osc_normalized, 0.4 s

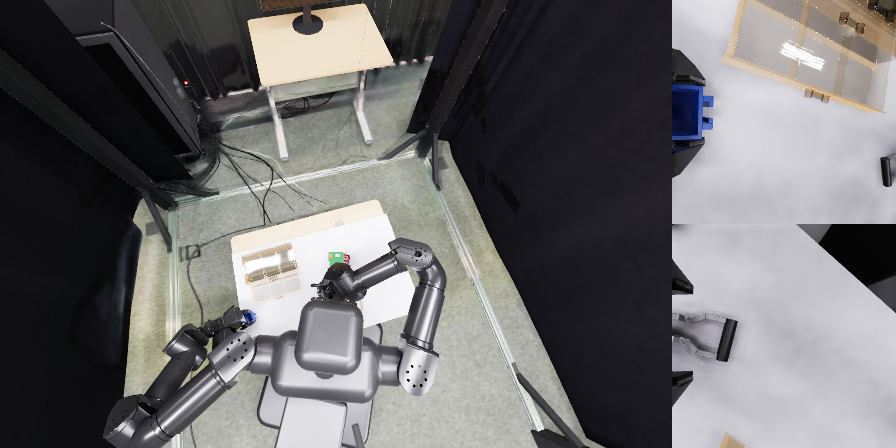R 210 25 100, -13 13 -98, 51 86 4, 56. L 106 351 51, 33 -51 -80, -84 -54 0, 39. Camera 66 -6 1294, 38 2 -92, 8 -100 2

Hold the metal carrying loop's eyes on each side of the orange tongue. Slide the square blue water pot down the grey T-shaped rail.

[0.030, -0.037, 0.036, 0.021, -0.010, 0.165, -0.08, 0.021, -0.032, 0.149, 0.001, 0.000, -0.014, 1.00]
